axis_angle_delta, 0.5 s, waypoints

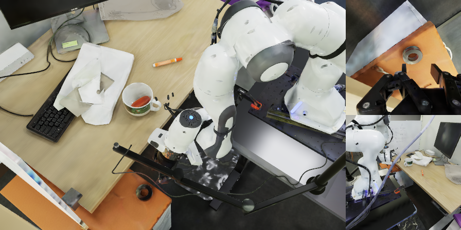R 304 507 -29, 16 35 -93, -80 60 9, 52. Camera -9 835 1183, 30 -41 -86, -81 -59 0

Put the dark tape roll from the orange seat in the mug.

position: 0.9 1.5 -2.3; rotation: 0.16 -0.99 -0.01 3.0; gripper: 5.2
